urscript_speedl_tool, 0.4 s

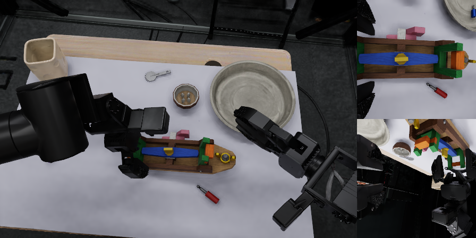R 131 556 251, -70 24 67, -26 -96 7, 26. L -67 702 221, 38 92 -5, -10 -1 -99, 82. Camera 759, 0 91 41, 100 0 0

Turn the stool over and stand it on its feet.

speedl(in_tool([0.000, 0.000, 0.000, 0.00, 0.00, 0.00]), a=5) # right
rq_move(176) # right
speedl(in_tool([0.001, 0.000, 0.017, 0.00, 0.00, 0.00]), a=5) # left
rq_move(0) # left
